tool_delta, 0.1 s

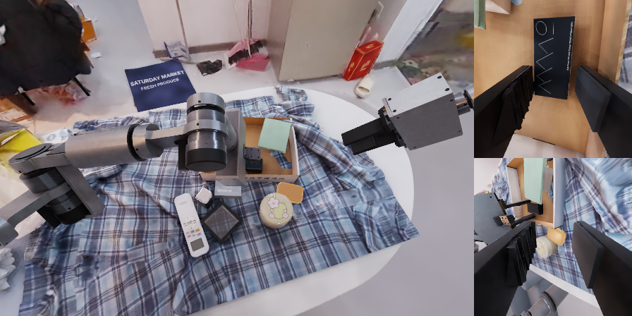R 250 399 272, -71 71 2, 71 71 -2, 36. L 12 510 281, 18 95 23, -3 24 -97, 43. Base. Head 0 60. Camera 537, 0 86 50, 100 0 0

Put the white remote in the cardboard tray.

R500500500500500500501 L499501479500500500501
